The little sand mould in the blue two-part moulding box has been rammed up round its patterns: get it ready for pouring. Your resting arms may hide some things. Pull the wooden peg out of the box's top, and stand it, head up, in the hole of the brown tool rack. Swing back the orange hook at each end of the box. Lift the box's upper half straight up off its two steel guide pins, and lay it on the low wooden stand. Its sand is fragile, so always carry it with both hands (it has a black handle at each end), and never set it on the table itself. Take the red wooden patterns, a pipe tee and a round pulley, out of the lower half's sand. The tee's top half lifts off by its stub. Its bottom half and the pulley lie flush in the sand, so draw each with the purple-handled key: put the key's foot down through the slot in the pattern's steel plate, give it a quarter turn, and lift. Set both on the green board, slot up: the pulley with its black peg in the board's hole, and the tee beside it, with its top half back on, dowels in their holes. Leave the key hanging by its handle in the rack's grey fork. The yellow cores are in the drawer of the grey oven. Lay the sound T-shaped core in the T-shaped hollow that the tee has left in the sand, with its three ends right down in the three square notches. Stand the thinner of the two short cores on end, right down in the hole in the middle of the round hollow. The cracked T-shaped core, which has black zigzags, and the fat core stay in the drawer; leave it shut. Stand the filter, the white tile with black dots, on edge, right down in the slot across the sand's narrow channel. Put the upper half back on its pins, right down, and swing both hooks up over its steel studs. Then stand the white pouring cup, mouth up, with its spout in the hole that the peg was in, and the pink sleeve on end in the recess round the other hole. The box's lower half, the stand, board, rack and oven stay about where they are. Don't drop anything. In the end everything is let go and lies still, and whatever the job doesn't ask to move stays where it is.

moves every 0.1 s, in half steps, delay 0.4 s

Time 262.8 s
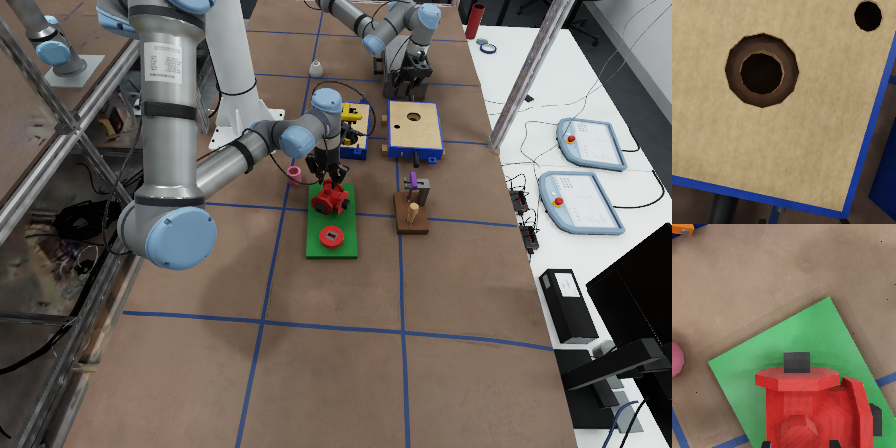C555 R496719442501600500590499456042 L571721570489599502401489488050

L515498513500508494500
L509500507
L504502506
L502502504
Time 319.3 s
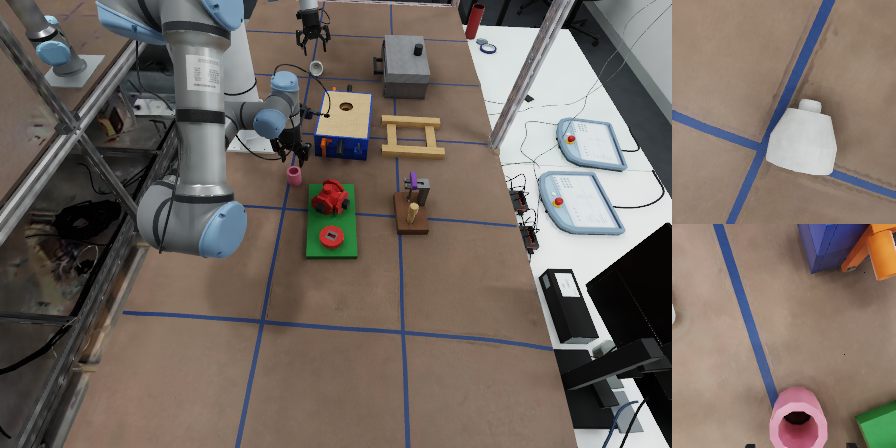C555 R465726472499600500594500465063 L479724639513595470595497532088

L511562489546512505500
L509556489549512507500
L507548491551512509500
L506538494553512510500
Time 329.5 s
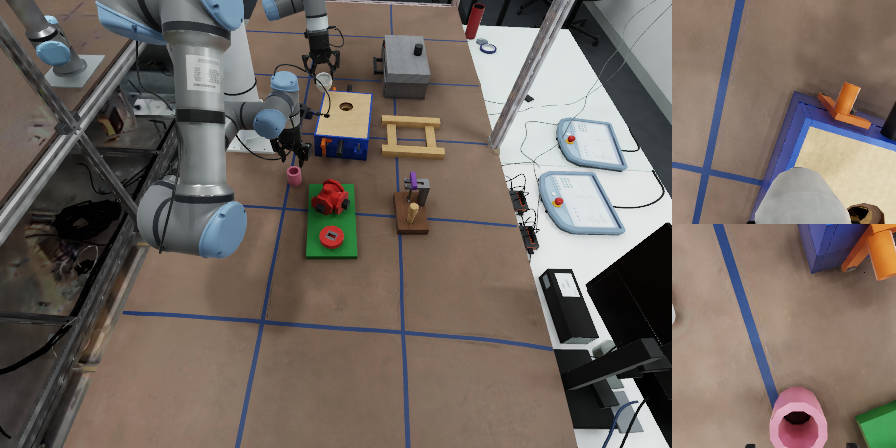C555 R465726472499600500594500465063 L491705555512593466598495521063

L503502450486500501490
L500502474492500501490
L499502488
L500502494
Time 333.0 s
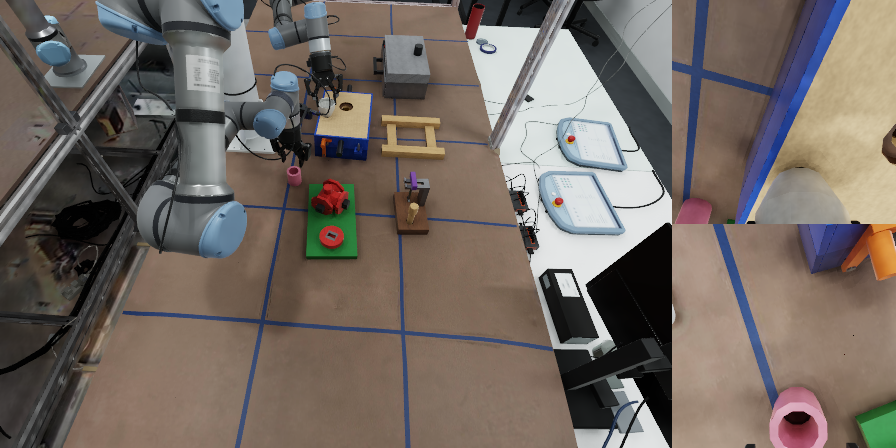C555 R465726472499600500594500465063 L493711532513583446598499522063

hold
L500506500
L500512500
L500512500
L500510500
L498506500500500500517
L498504500500500500517
L498502500500500500517
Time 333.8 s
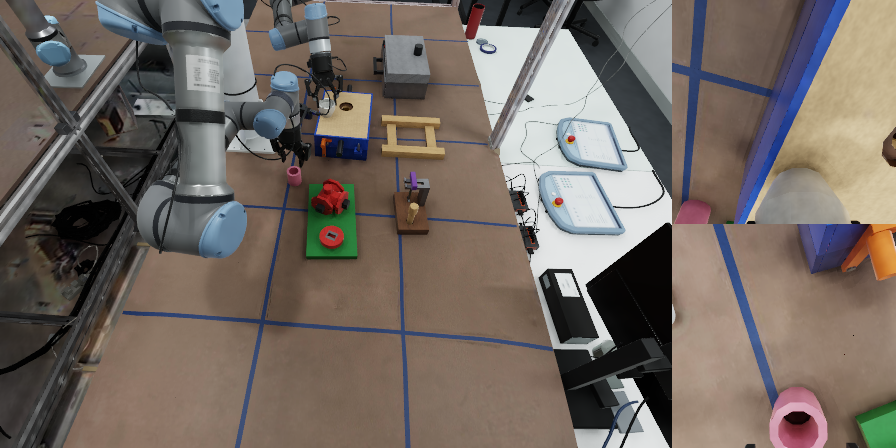C555 R465726472499600500594500465063 L494712533513583446598499522063

L498500500500500500517
L498500500502500500517
L500500500500500500505
hold
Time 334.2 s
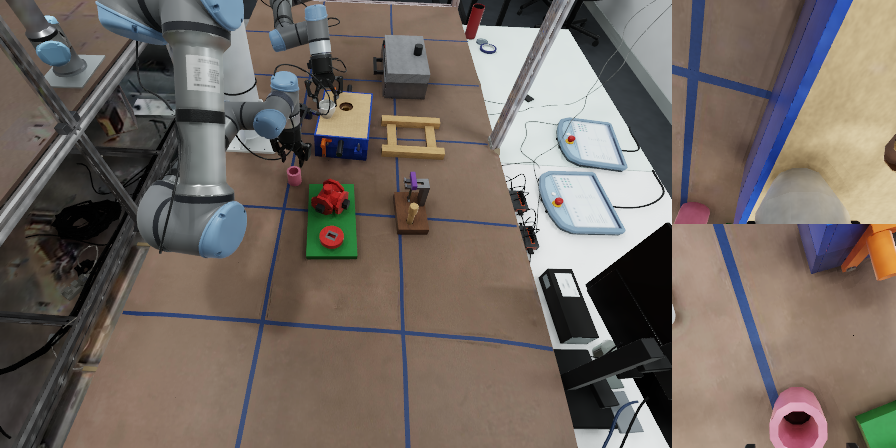C555 R465726472499600500594500465063 L494713533513583446598499522063

hold
hold
hold
hold
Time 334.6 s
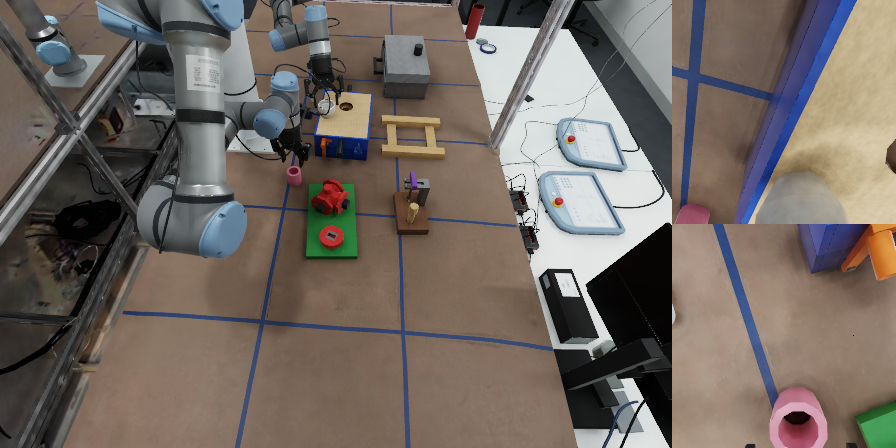C555 R465726472499600500594500465063 L493714533513583446597499522080

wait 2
L500486500
L500474500
L500464500
L500458500
L500454500
L500452500
L500462500
L500474500
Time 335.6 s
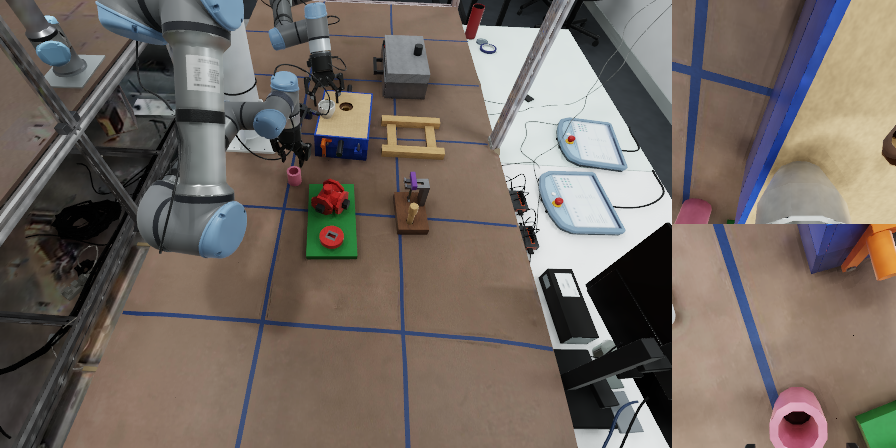C555 R465726472499600500594500465063 L493710533513583446598499522080

L500486500
L500494500
hold
hold
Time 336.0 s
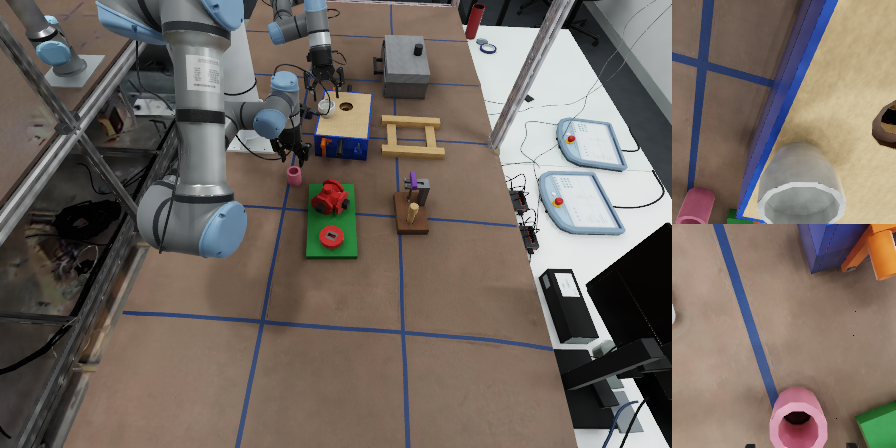C555 R465726472499600500594500465063 L493705533513583446598499522080

hold
hold
hold
L511502517
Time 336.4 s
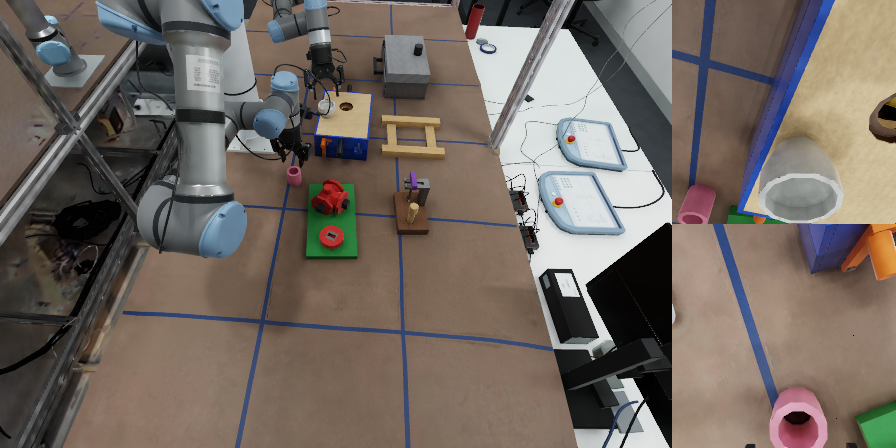C555 R465726472499600500594500465063 L493704533513583446598499522080

L539504568
L576502641
L607494719502500500500
L591492694
L596478740
L587462771
L565466720
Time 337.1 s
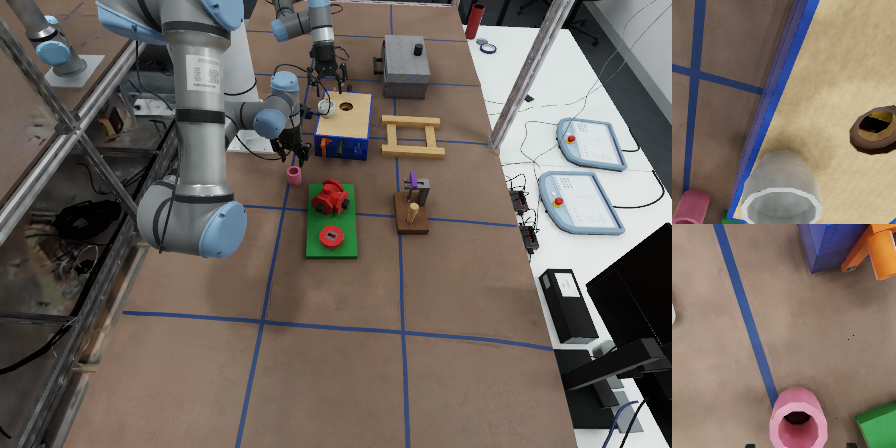C555 R465726472499600500594500465063 L499705543513583446598499522080

L552454735
L533448718
L521452685
L511464634
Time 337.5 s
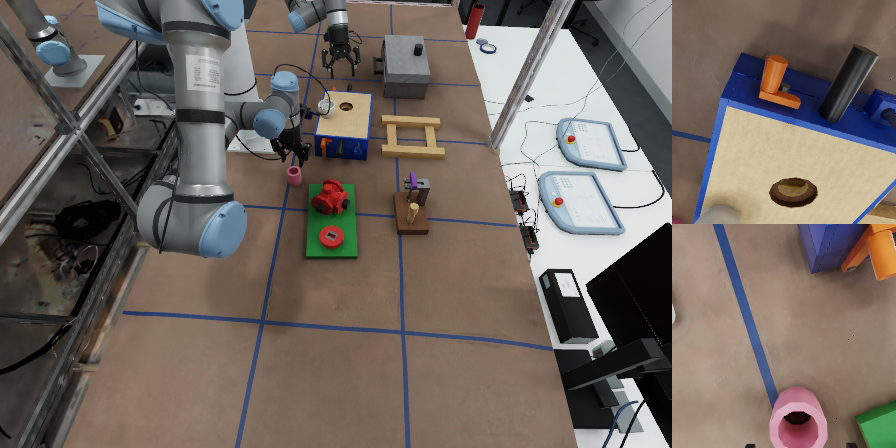C555 R465726472499600500594500465063 L511702572513584447598499522080

L504478582
L501488544
L499494522
L499498510
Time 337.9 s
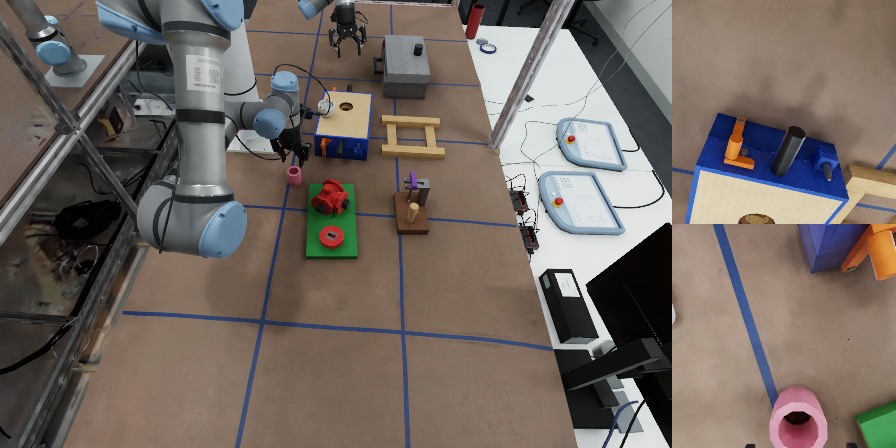C555 R465726472499600500594500465063 L515696596513584447598499522080

L498498506
L498500502
hold
hold
